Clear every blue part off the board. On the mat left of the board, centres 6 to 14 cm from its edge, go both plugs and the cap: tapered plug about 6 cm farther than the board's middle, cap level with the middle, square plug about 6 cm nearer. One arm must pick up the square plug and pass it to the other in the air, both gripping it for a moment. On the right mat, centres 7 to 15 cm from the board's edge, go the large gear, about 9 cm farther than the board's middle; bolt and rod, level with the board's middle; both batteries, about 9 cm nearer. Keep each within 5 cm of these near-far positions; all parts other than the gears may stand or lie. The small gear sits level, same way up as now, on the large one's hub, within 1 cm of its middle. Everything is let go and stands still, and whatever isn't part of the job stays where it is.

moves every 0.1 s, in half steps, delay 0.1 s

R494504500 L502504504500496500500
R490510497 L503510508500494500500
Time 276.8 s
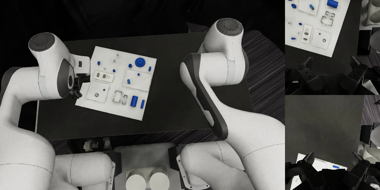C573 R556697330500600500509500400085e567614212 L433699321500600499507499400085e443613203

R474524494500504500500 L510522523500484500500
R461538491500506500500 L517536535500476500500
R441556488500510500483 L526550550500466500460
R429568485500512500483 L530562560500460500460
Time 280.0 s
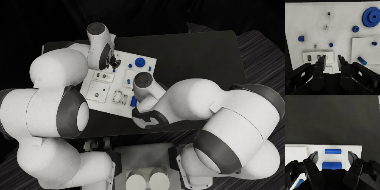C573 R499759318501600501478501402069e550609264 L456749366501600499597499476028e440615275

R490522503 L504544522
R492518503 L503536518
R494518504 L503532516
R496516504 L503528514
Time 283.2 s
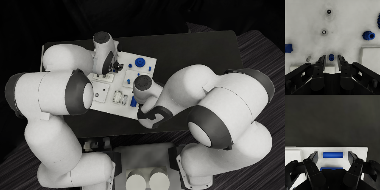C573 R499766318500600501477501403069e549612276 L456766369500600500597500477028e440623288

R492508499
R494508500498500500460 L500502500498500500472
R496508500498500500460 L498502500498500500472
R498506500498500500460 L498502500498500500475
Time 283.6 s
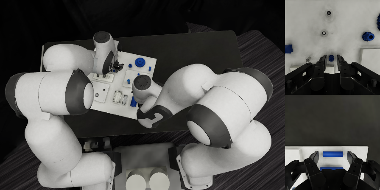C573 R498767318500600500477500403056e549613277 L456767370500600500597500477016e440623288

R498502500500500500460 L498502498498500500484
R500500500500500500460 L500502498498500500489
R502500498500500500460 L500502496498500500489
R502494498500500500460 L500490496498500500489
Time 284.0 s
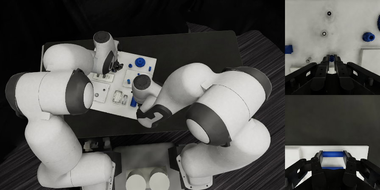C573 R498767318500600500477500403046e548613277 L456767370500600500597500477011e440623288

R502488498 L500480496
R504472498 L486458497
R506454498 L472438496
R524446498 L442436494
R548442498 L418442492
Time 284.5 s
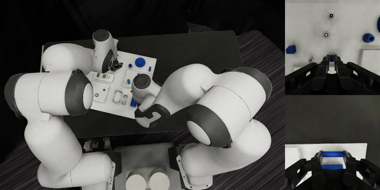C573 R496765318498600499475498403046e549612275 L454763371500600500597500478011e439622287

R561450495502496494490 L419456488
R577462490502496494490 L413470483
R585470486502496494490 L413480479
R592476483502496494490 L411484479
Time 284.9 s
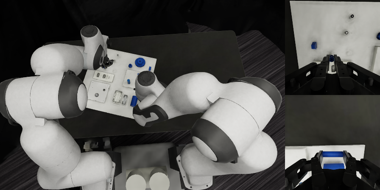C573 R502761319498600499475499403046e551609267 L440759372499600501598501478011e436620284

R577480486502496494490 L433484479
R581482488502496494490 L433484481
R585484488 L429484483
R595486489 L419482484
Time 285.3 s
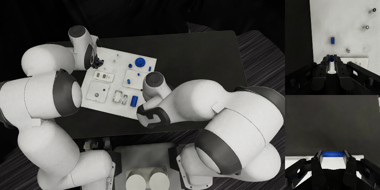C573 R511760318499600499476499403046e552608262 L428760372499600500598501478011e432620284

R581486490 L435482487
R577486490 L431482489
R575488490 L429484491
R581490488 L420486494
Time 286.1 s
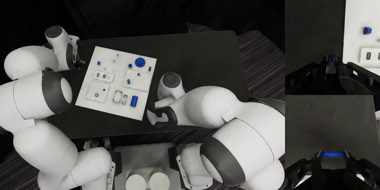C573 R527761316500600499476499403046e555607256 L404758370498600500598502478011e426621283

R551516494 L438512499
R541524493 L450520500498504494490
R533528494 L460524501498504494490
R525526494 L476520502500502494490
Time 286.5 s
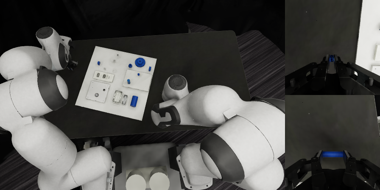C573 R532763316500600500476500403046e556607259 L395760370498600500597502478011e423623284

R518524495 L488520503
R512520495 L498520504
R508516497 L502520506502504496490
R506514496 L501518508502504496490
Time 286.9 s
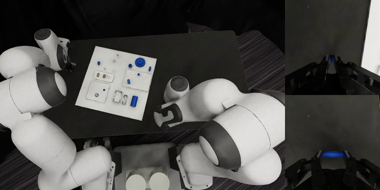C573 R534766316500600500477500403046e556608264 L393764369498600498598501478011e421625287

R504512496 L499518508504504496490
R504508496 L499512508504502496490
R504508496 L499512508504502496490
R502510498 L499512508504502496490
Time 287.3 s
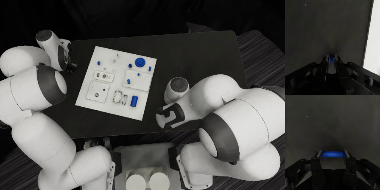C573 R534768315500600500477500403046e556608267 L393767369499600497598501478011e420626288

R502508498 L499510508506502496490
R504506498 L500506506506502496490
R504504500 L500502506504502496490
R504500502 L500500504504502496490
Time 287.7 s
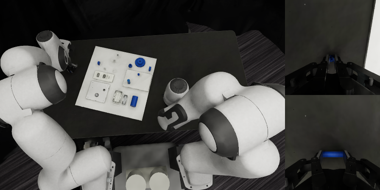C573 R534769315501600500477500403046e557609268 L393768370499600498598501478011e420627289

R506500502 L500500504
R506500502 L500500504
R504500500
hold
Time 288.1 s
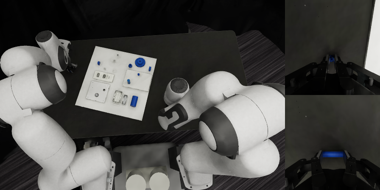C573 R535769315500600500477500403046e557609269 L393768370500600499597500477011e420627289

hold
hold
hold
hold
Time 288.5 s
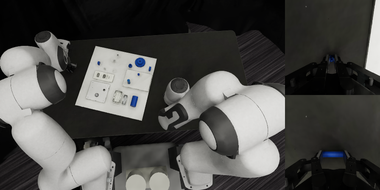C573 R534769315500600500477500403046e557609269 L393768371500600500597500477011e420627289

hold
hold
R502500498500502500522 L504500498500500500517
R502500498500502500522 L504502498500500500517
R502500498500500500522 L504502498500500500517
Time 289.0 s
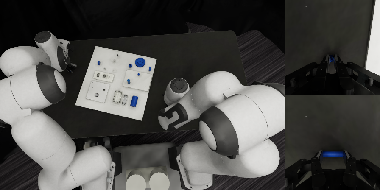C573 R534769315500600500477500403053e557609269 L393768370500600500597500477019e420627289

R502500498500500500516 L502500500500500500509
R500490500500500500507 L500490500
R500482500 L498480500
R498456502 L498458500
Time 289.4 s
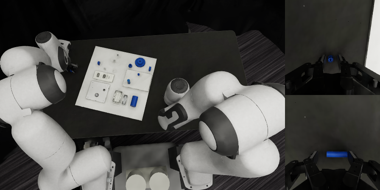C573 R534769315500600500475500403069e556608267 L393769370501600500597499477028e420627289

R498432502 L500438500
R464416505500494498510 L526418506
R429406509502494498510 L552406506
R405424513502494498508 L578424508
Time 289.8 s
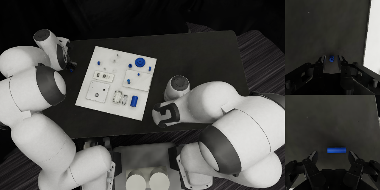C573 R531762316500600500475499403079e555607258 L395762373500600502597500476028e421625287

R395448510 L592444507
R399470506 L594466503494498502500
R401486507 L594480501494496502500
R401494509 L590486503494496502500
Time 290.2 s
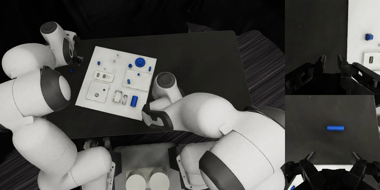C573 R516755318500600503476503403079e553607252 L408756377501600503597500475028e426622285

R401500509492500499500 L584486504494496502500
R399502510492500499500 L582486506494496502500
R405504513492500499500 L576486506494496504500
R415504514492500499500 L566488507494494504500
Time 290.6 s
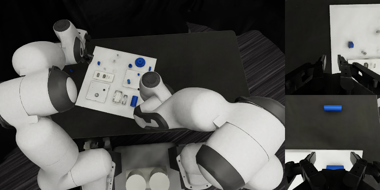C573 R502755319500600503477503403079e551607258 L421756379502600503597499474028e430622285

R435504511492500499500 L548488504494494504500
R447506510492502497500 L536490505494496504500
R457506509494500496500 L528492504494496504500
R461506507494500496500 L524494506494496504500
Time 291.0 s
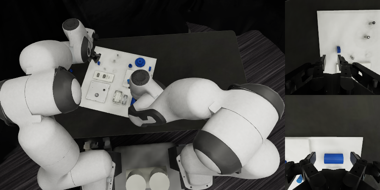C573 R493755321498600502476502403079e550609265 L428756380502600503597499475028e432622286

R465504505494500496500 L522496506494496504500
R470502504494500496500 L520496505494496506500
R474502502496500496500 L518498505494496506500
R478504500496498496500 L516502505494496506500
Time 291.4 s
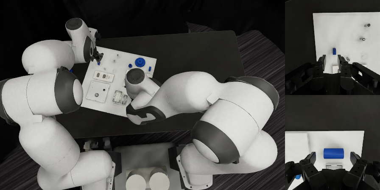C573 R489756322498600502476501403079e550610269 L432756381502600503597499475028e433622286

R480508500496498496500 L512504505494498506500
R482508501496498494500 L508506507494498506500
R488506503496500494500 L504504506494498506500
R492504503496500494500 L500502506494496506500
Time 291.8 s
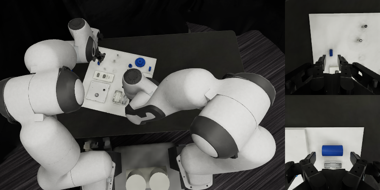C573 R487757321498600501476501403079e549611272 L434757381502600502597498475028e434623287

R498500506496500494500 L500498506494496506500
R502500506498498494500 L498496504496496506500
R502498504498498494500 L498496504496498506500
R502498504498498494500 L498496502494498506500
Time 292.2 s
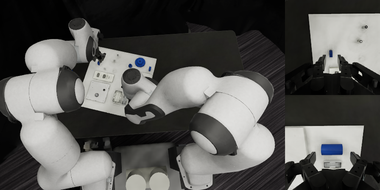C573 R486758321498600501476500403079e549611273 L434757381502600502597498476028e434623288

L498496502494498506500
L498498502
L496500502
L496502500
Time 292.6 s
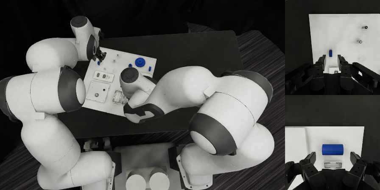C573 R486757322500600500477500403079e549611273 L434757382500600500597500476028e434623288

L496502498
hold
hold
hold
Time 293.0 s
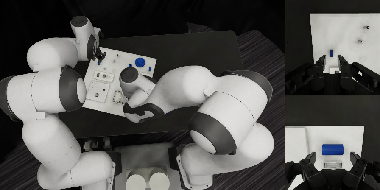C573 R486758322500600500477500403079e549611274 L433757381500600499597500477028e435623288

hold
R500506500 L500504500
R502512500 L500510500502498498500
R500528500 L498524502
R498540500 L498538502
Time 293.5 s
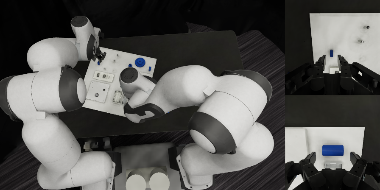C573 R487759322502600500477500403079e548612275 L433758381500600499597500477028e434624289

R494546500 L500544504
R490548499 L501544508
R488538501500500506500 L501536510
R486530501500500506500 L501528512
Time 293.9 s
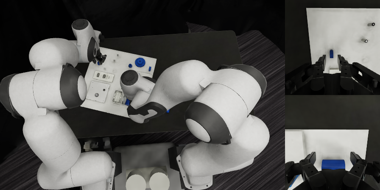C573 R488765321503600500477500403079e547614280 L433764380500600497597499477028e434626291

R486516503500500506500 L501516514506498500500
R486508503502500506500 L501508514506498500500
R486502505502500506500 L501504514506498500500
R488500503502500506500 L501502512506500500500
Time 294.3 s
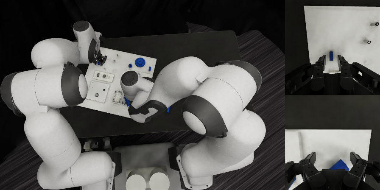C573 R488767321503600499477500403079e546616283 L433765380500600497597499478028e434627293

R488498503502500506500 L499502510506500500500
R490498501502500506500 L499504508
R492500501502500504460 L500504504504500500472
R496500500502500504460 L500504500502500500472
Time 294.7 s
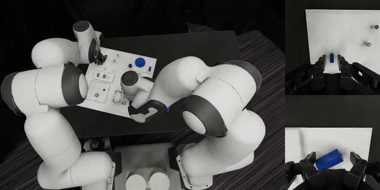C573 R487767322501600500477500403076e546616283 L433766382500600500597500478025e434627293

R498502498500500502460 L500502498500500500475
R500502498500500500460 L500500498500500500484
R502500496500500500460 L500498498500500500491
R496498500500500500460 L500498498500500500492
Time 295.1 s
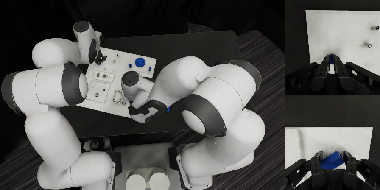C573 R488768322501600499476500403038e546616283 L433766382500600500597500478008e434628293

R490486501502498502462 L500490496500500500492
R486476503502498502466 L500480496
R498454500502498502466 L488458497
R510432499502498502467 L478436498
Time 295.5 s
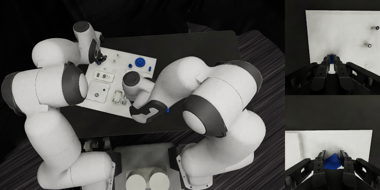C573 R489767321501600499475499403032e547615281 L433765382500600500597500478008e434627292

R537430493502496502468 L450436500
R565438491504494500471 L428444497
R583454486504494496479 L424458492
R606472480502494494489 L418474494494502496492
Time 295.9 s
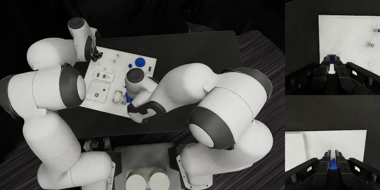C573 R492760321498600499475498403004e549611274 L425759384498600503598503479008e433625290

R616482477502496494500 L416482496494504496492
R500500500500500500500 L500500500500500500492
R500500500 L500500500
R484500501 L518502501
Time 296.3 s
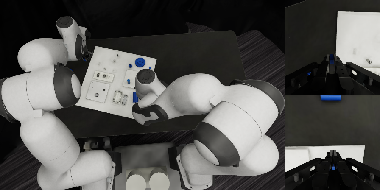C573 R499759320499600500475499403002e551609267 L417758384497600503598503480008e430625289

R498502498 L508500501
R504502500
R504502500
hold
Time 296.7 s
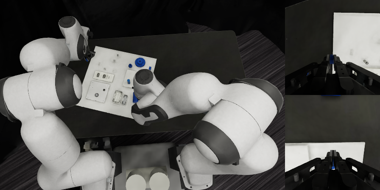C573 R498759320498600499475499403002e551609268 L418758384497600502598503479008e431625289

hold
hold
hold
hold
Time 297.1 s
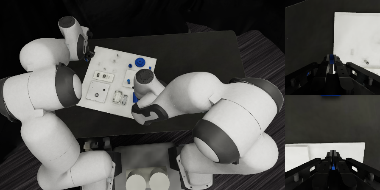C573 R499759320498600499475498403002e551609268 L418758384497600502598504479008e431625289

hold
R498496502498498500540 L494500500
R494490506498498500540 L486500499
R483486515498496498540 L460500501498502498492
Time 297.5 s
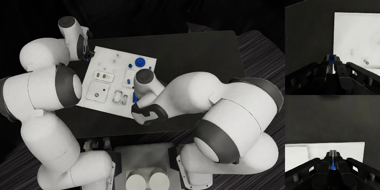C573 R498759320497600499474498403013e551609268 L418758384497600502598503480008e431625289

R474482522498494498540 L436500501
R474486522498486496540 L413502504496504496492
R476492520498478496540 L405506507494504496492
R483498515498476494537 L417508508494504496492
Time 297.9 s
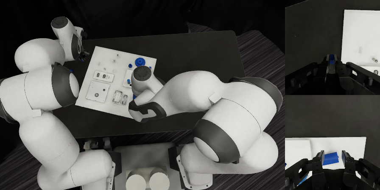C573 R494757323497600499478499402050e551610269 L407758384498600503598503480008e428626290

R485504513498474494528 L435518507492504495492
R487506513498474494519 L455524507492504495492
R487506513498474494510 L467526506492504495492
R491504511498480494500 L477522506494504496492
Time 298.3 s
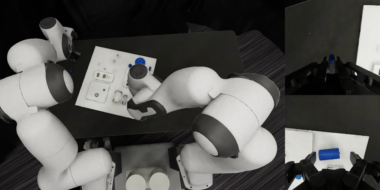C573 R491757325497600499489499401079e551611272 L398761384499600502598502480008e424628291

R495504512498482494500 L486522505494504496492
R497504512498484494500 L492520503494504498492
R499504512498484494500 L496518504496504498492
R499504512498486494500 L498518504496504498492
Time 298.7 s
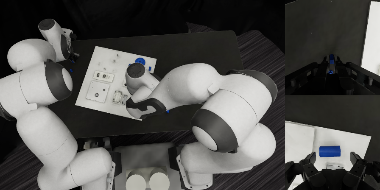C573 R490758326497600499496499400079e551611275 L396764384500600501598501480008e422630293

R501504512498488494500 L498516506
R501504510500488494500 L498516506
R501504510500488494500 L497516508
R503504508500490494500 L497512508
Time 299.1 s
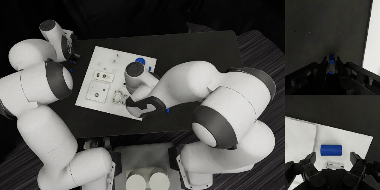C573 R489758327497600498500498400079e551612276 L397766384500600500598500479008e422631294

R504502506500492494500 L497508508
R506502506500494494500 L497504508
R506500506500494494500 L495502510
R506500506500496494500 L495502510
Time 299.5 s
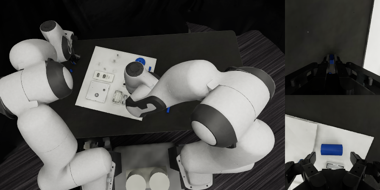C573 R489758327498600498502498400079e551612277 L397767384500600500598500479008e422632295

R506500504500496494500 L495502510
L497502508
L498502504
hold
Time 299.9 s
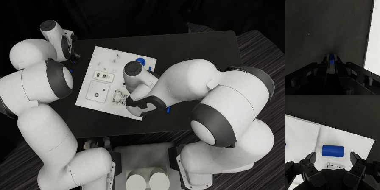C573 R489758328500600499504499400079e550612277 L396767385500600500598500478008e422633295

hold
hold
hold
hold
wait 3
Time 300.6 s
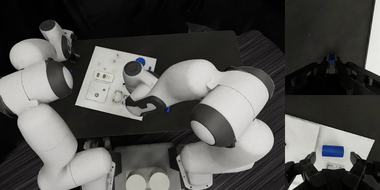C573 R489758328500600499504499400079e550612277 L396767385500600500598500478008e421633296

hold
R498504500500506500500 L502500496498500500518
R496510500500510500500 L502500496498500500518
R496524500500512500500 L502500498498500500517
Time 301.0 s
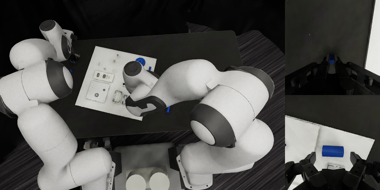C573 R489758328501600499501499400079e550613278 L396767385500600500598500478017e421633296

R494538500500512502500 L502498500500500500509
R494546500500508502500 L502492500
R490548501500504504500 L500484500
R488540501 L500466500
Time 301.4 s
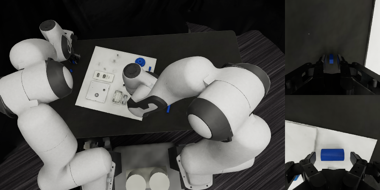C573 R490764327503600499497499400079e549614282 L396767385500600500598499478026e422633295

R486530503500500506500 L500446500
R486518503502500506500 L512420495500500500520
R486508505502500506500 L523402492500500500520
R488502505502500506500 L525416490500500500516
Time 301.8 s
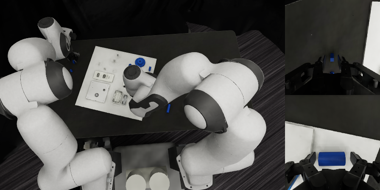C573 R490768327503600498497498400079e548617286 L396761386501600499598499478038e422630293

R488500505502500506500 L531432484506508494508
R490500505502500506500 L536450481511516489500
R490500503502500506500 L538464473515526483500
R492500501 L536468473517530481500
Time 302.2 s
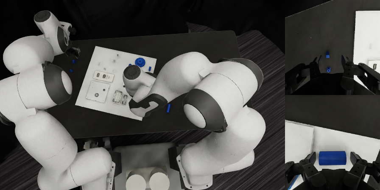C573 R489767327502600498497498400079e548617286 L401752386506600502596495471046e423626288

R496500500502500502460 L534468472521530482500
R498500500500500502460 L536468475523530482500
R500500498500500500460 L540468475523532482500
R502500498500500500460 L544468473525532484500
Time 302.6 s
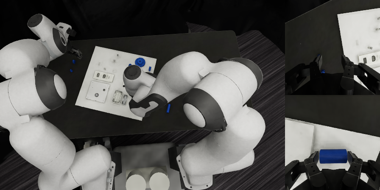C573 R489768328500600498497498400057e548617286 L407749384520598509589486456046e421623284

R502500498500500500460 L544468475525532484500
R502500498500500500460 L544470473525530486500
R502490498500500500460 L544470473523530486500
R502482498 L544472471523530486500
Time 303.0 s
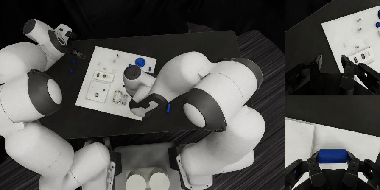C573 R488768328500600499497499400057e548617286 L414745383533593515578482440046e420620280

R514460495 L542474471521530486500
R527438490 L540474469519528485500
R557436482502504498490 L532476468515524489500
R588444475502508494490 L526480470511518491500
